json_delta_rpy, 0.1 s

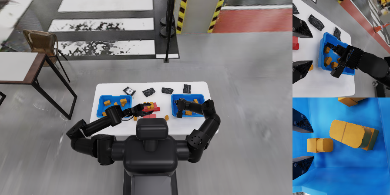R 588 -298 47, 57 -10 -82, 17 98 0, 49. L 398 -12 286, 42 -76 -50, -90 -31 -29, 46. Camera -197 2 1437, 52 2 -86, 0 -100 -2

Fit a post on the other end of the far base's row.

{"right": {"position": {"x": 2.5, "y": -1.0, "z": -3.5}, "grip": 0.43}, "left": {"position": {"x": 5.9, "y": -10.6, "z": -6.7}}}
